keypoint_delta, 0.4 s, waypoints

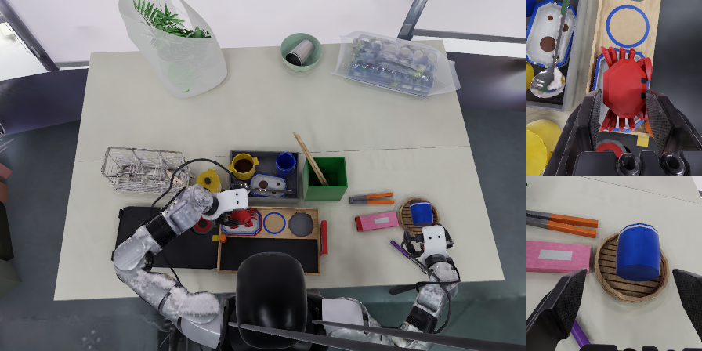R 421 1035 260, 4 52 85, 97 -22 9, 76. L -64 999 287, 51 86 3, 12 -3 -99, 38. Camera 1103, 0 93 37, 100 0 0

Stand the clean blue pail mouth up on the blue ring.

R509503494505506501514499496 L500500500495501538504498463
